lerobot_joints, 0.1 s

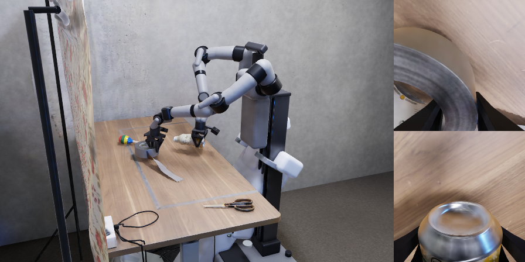R joints -89 40 -118 -119 -10 22 -39, 270 -101 65, 7 -1 -100, 60 80 3, 63. L joints -50 -10 -58 -50 -42 2 -74, 521 -120 57, 6 -5 -100, -70 71 -7, 33. Camera 919 1635 818, -32 -88 -34, -94 34 0
{"right_j1.pos": -88.7, "right_j2.pos": 39.5, "right_j3.pos": -118.2, "right_j4.pos": -118.7, "right_j5.pos": -10.3, "right_j6.pos": 21.7, "right_j7.pos": -39.4, "right_grip.pos": 70, "left_j1.pos": -50.3, "left_j2.pos": -9.8, "left_j3.pos": -57.9, "left_j4.pos": -50.4, "left_j5.pos": -42.4, "left_j6.pos": 2.2, "left_j7.pos": -73.5, "left_grip.pos": 37}

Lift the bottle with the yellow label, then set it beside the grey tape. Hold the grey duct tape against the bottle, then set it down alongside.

{"right_j1.pos": -94.9, "right_j2.pos": 43.4, "right_j3.pos": -123.2, "right_j4.pos": -118.9, "right_j5.pos": -12.0, "right_j6.pos": 12.3, "right_j7.pos": -37.8, "right_grip.pos": 26, "left_j1.pos": -50.3, "left_j2.pos": -9.8, "left_j3.pos": -57.9, "left_j4.pos": -50.3, "left_j5.pos": -42.4, "left_j6.pos": 2.2, "left_j7.pos": -73.5, "left_grip.pos": 0}
